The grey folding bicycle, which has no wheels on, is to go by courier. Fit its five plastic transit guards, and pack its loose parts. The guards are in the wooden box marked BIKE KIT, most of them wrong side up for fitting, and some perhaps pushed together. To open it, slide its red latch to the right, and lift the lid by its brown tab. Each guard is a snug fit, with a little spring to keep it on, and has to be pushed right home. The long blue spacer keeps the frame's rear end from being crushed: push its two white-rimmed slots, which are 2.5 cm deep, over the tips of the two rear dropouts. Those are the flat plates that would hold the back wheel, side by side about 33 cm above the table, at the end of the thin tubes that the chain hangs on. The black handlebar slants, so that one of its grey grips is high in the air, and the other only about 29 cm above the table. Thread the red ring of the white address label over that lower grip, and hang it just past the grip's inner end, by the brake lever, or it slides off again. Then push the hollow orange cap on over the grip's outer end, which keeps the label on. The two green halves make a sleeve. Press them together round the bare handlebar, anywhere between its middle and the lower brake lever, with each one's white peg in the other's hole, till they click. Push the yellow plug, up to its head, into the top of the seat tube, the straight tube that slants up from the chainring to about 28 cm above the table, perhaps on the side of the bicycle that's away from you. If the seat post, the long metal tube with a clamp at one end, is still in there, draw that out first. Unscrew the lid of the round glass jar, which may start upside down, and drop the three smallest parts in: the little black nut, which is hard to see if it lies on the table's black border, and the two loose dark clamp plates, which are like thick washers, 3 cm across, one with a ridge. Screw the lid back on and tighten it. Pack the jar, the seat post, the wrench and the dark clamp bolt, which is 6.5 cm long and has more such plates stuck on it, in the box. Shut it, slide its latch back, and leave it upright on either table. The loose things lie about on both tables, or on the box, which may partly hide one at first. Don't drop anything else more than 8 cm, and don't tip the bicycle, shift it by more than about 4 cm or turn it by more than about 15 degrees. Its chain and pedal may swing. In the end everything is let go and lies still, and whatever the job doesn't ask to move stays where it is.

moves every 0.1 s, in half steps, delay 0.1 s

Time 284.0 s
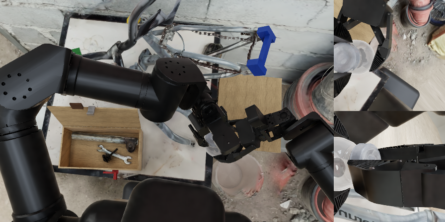C577 R530719270415546474490534594076e619680210 L532704275528592471413511451051e433621290

L502506498
L502508498
L504510496
L502508498
L502508498e502518506
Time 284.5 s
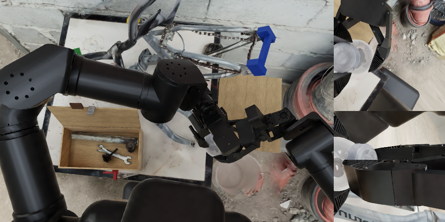C577 R530719270415546474490534594076e619680210 L533705275528592471413511451051e434622291

L502508498e502520506
L504508496
L502506498
L502506498
L502504498
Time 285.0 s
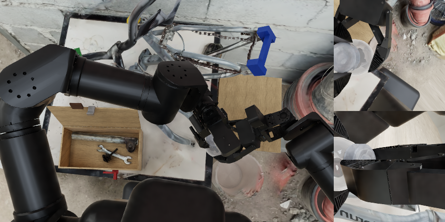C577 R530719270415547474490534593076e619680210 L533706274528592472413512451051e434624291

L502504498
L502504498
L502504498
L502504498
L502504498
L502504498
L502504498
L502504498
L502504498
L502504498
L502504498
L502504498502512496490
L502504498506522494490
L500506498507524492490
L500506498507524491490
L500506498505524490490
L500508498507524492490
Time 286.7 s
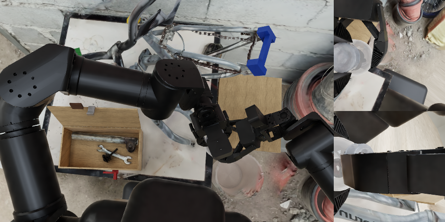C577 R530719270415546474490534593076e619680210 L533706274528592471406521473051e433626292

L500508498507524492490
L500508498507524492490e500526506
L500508498507524492490e500528506
L502506498505524492490
L502506498505524492490
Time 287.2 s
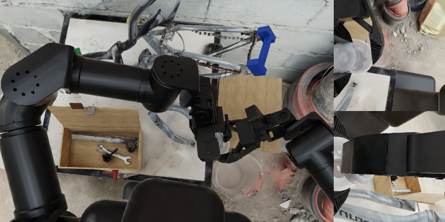C577 R530719270415546474490534593076e619680210 L533706275528591471404529497052e433630292

L502506498507522492490
L502506498507522492490
L502506498507524492490
L502506498507524492490
L502506498507524492490
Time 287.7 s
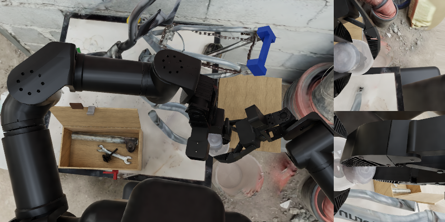C577 R530719270415546474490534593076e619680210 L533706275528591471409535520052e434632293

L502506498507524492490
L502506498509524493490e508526505
L502506498509524491490e508526505
L502506498507524491490
L502506498507524492490
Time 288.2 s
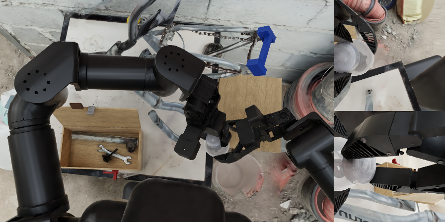C577 R530719270415546474490534593076e619680210 L533706275529591471419539543052e436635294

L502506498507524492490
L502506498507524492490
L502506498507524492490
L502506498507526492490
L502506498507524492490e518524501
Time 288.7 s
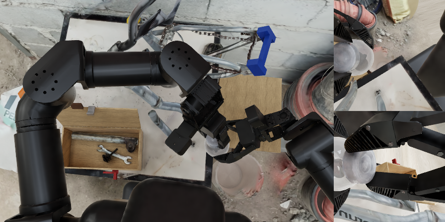C577 R530719270415546474490534593076e619680210 L533706275529591471435541564051e440637294

L502506500507524492490e516524501
L504506498507524492490
L504506498509524493490
L502506498507524492490
L500504498507526492490
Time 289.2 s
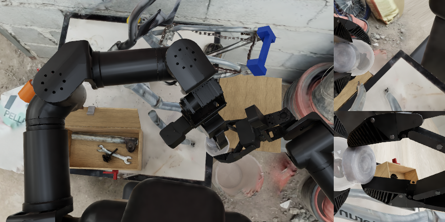C577 R530719270415547474490534594076e619680210 L533706275529591471453540579052e444641294

L500504498509526493490
L500504496509526493490
L500504496509526493490
L500504496504516496490
L500504498
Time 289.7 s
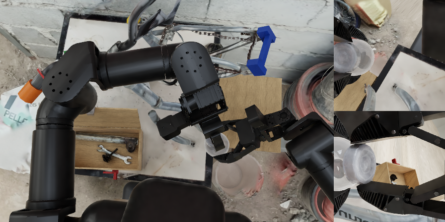C577 R530719270415546474490534594076e619680210 L533706275529591471473537589052e447644294

L500504498
L500504498
L500504498
L500504498
L498504498
L498504498
L500504498
L500504498
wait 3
L498498500
L496492502
L496492502
L496494502
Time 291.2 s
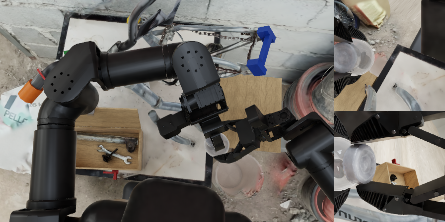C577 R530718270415546474489534594076e619680210 L533706275529591470473537589052e448644294

L496496502
R502504500 L498498500
R502504500 L498498500
R502504500
R502504500
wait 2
R502502500500500498520
R502502500500500498520
R502502500500500500517
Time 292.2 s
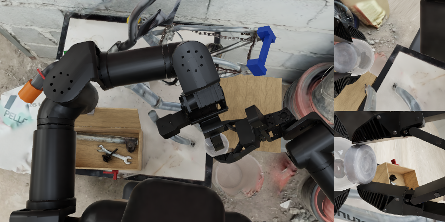C577 R530719270416546473489534594085e619680210 L532706275528591470474537589052e448643294

R500500502500500500509 L504500500
hold
hold
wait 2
L492500499e492500501
L466502493504500506490e478492502
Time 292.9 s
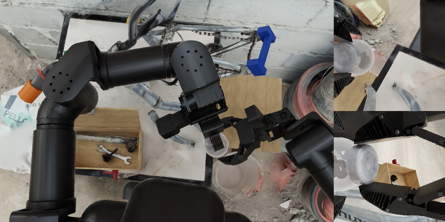C577 R530719270416547473489534594095e619680210 L532706275528591470473537589052e445642294

L433506487507500515490e458482503
L399508478508502521490e442474501
L372506470508502527490e426468496
L351502456505502533490e418464492
L340498445503502534490e415464485
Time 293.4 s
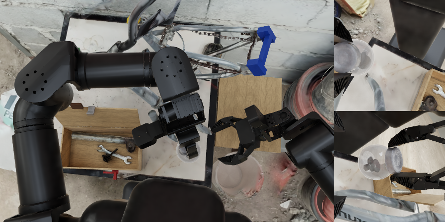C577 R530719270416547473489534594095e619680210 L504706268509597475467526591052e431637293

L340492439501500534490e415468479
L351486436497500534490e422472476
L370482440496502530490e436478477
L401484452496502524490e451484480
L442490469499502514490e471490488
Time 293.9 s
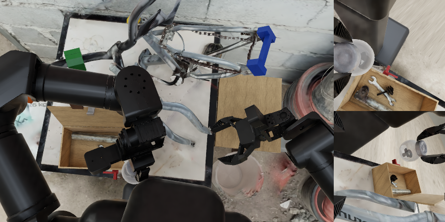C577 R530719270416547473489534594095e619680210 L469702253482595473461518590052e414631289

L477496488e488494495
L494498500
hold
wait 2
L496502506502498500490e492500497
L484504519504494498490e475500488
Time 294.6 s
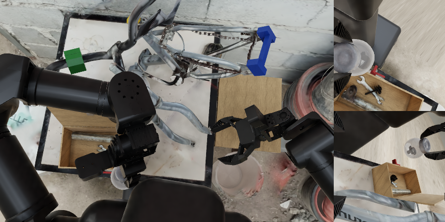C577 R530719270416547473489534594095e619680210 L466702252480594473460517590052e409630286

L467508536508488499490e450498476
L450512548512482497490e429498462
L435514555516476497490e414500445
L424514554516472497490e405504430
L414518549518470495490e402512418
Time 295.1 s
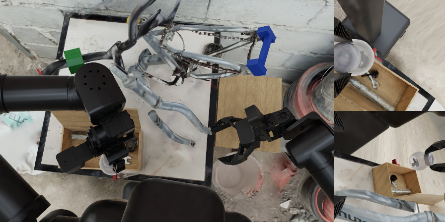C577 R530719270416547473489534594095e619680210 L452705264486597482445508583052e392632274

L409520541518468495490e403522404
L410522527516470495490e414530397
L414526517515470493490e426538394
L423528506513472493490e438544393
L434528497511474493490e454548400
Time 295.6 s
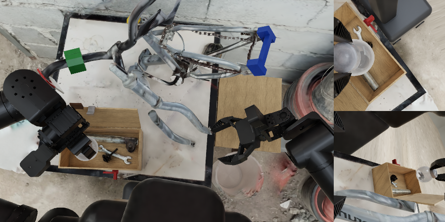C577 R530719270416547473489534594095e619680210 L429712271494600494424500565052e372639250

L448528492509478493490e467548411
L463526491506482494490e480542428
L475522490504486496490e488530447
L487512493502492496490e495522467
L496504498e499510488
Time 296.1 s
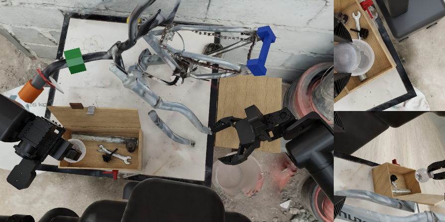C577 R530719270416547473489534594095e619680210 L420718269500600499416500554052e366648233

hold
hold
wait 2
L500512502
L500522500
L498528496
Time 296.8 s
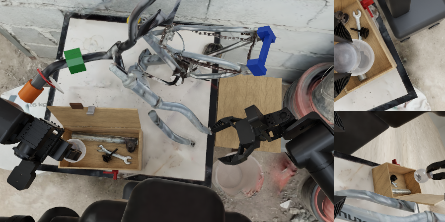C577 R530719270416547473489534594095e619680210 L420720270500600500415500553052e365649232

L500528496
L500528496
L500528496
L500528494
L500528494
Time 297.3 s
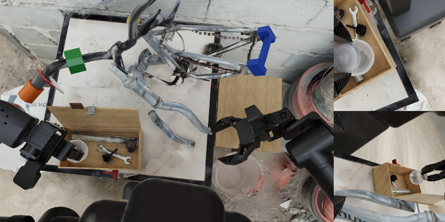C577 R530719270416547473489534594095e619680210 L420727269500600500415500553052e365649232

L500530496
L500530496
L500528494
L502528494
L502528494
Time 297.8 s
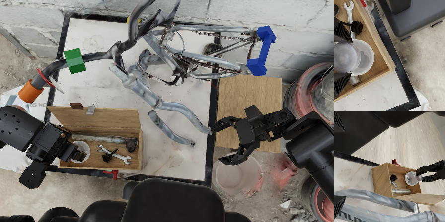C577 R530719270416547473489534594095e619680210 L420734269500600500415500553052e366650233

L500528494
L500528494
L500530494
L500528494
L500524494
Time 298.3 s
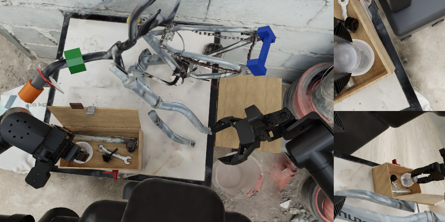C577 R530719270416547473489534594095e619680210 L420741269500600500415500553052e366649234

L500520496
L498518496
L498510496500500502514
L500502496500500502512
L500500496498500500510
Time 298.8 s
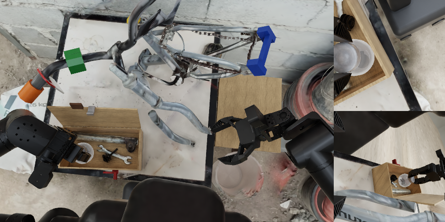C577 R530719270416547473489534594095e619680210 L420744269500600500415500553059e366649235

L500502498
L498492500
L498482500
L500476502
L500476504
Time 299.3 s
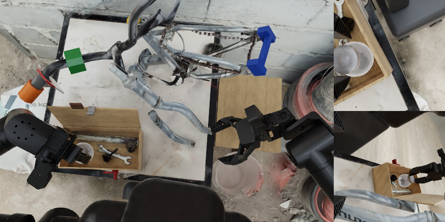C577 R530719270416547473489534594095e619680210 L420742268499600499415500553063e366649235

L500476504
L500474504
L502474504
L502476504
L500476502
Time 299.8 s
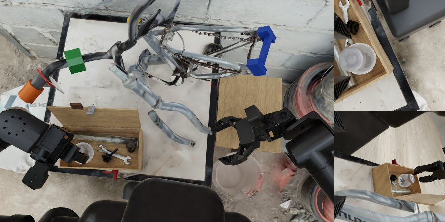C577 R530719270416547473489534594095e619680210 L420735268499600499415500553063e366649233

L500476502
L500486502
L500494502
hold
hold
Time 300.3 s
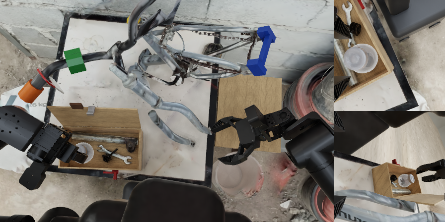C577 R530719270416547473489534594095e619680210 L420732268500600499415500553063e366650232

hold
hold
L500500502500500500460
L500500502500500500460
L500500500500500500460
L500500500500500500465
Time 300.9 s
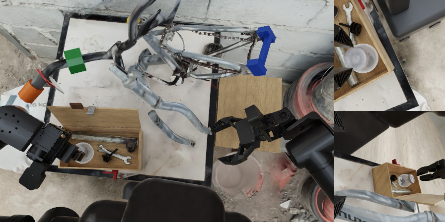C577 R530719270416547473489534594095e619680210 L420732268500600499415500553024e366650232

L500500500500500500476
L500500500500500500489
hold
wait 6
L505490514504498498500e500498500
L516458547514486495500e498498496
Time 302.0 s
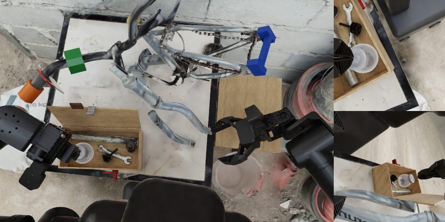C577 R530719270416547473489534594095e619680210 L420732269500600500415500553000e365649232

L527416584527472490500e497496488
L526380606535462487500e497494482
L516354604537458485500e496494478
L504344583535458485500e496494476
L493354558529462486500e496496476
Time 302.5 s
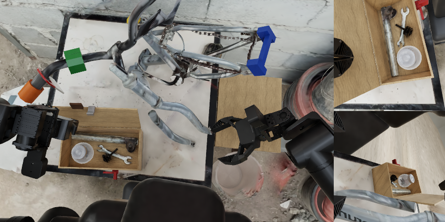C577 R530719270416547473489534594095e619680210 L425700292507596529402500521000e365648229

L490382531521472488500e498496480
L493426515513484493500e499498488
L496472506504492498500e500498496
L498496502
L500502498
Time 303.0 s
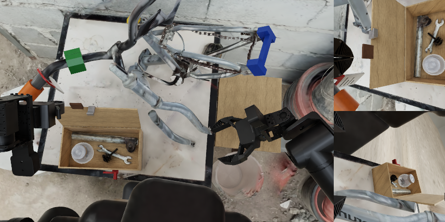C577 R530719270416547473489534594095e619680210 L424683296507592539400505507000e365647227

hold
hold
L504518520496498502500e503490518
L515556565494494506500e509472563
L527592596491494507500e520464598
L526588574491498507500e521476586
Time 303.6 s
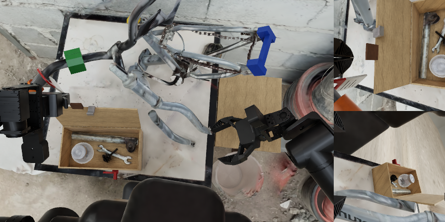C577 R530719270416547473489534594095e619680210 L427693309503593538400502504000e366644233

L512546529494498504500e513492541
L502514504
hold
hold
hold
